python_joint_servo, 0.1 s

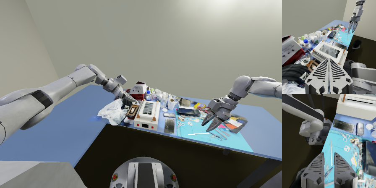R joints -12 -66 -88 -59 18 16 78, 253 -408 88, -3 34 -94, 100 7 -1, 42. L joints 27 41 49 -73 -20 32 -67, 402 84 199, 21 -68 -71, -96 -29 0, 0. Base. Camera -237 25 630, 86 1 -51, 1 -100 0
right.servo_j([-0.211, -1.153, -1.545, -1.028, 0.318, 0.278, 1.367])
right.gripper.move(0.042)
left.servo_j([0.474, 0.714, 0.864, -1.274, -0.356, 0.560, -1.167])
left.gripper.move(0.000)
base.move(0.000, 0.000, 0.000)

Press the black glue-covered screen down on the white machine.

right.servo_j([-0.230, -1.125, -1.545, -0.991, 0.315, 0.300, 1.343])
right.gripper.move(0.029)
left.servo_j([0.464, 0.652, 0.883, -1.230, -0.347, 0.560, -1.138])
